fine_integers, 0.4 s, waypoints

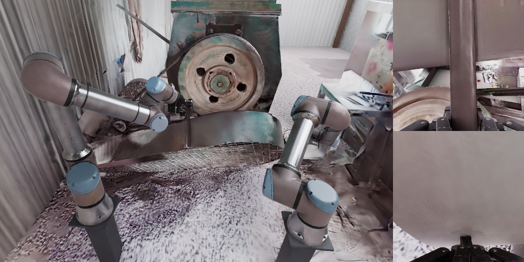R 632 -397 395, -21 92 -35, 89 32 32, 0. L 492 95 786, 63 -39 -67, 24 92 -31, 33. Camera -596 -49 1368, 83 8 -55, 9 -100 1
63191,-39693,39461,-10099,-18361,-10934,0,49225,9508,78632,1448,23542,-4971,3304

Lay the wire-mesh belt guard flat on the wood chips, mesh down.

63288,-39394,38013,-10067,-18219,-10781,0,49663,8565,78864,1528,23430,-5097,0
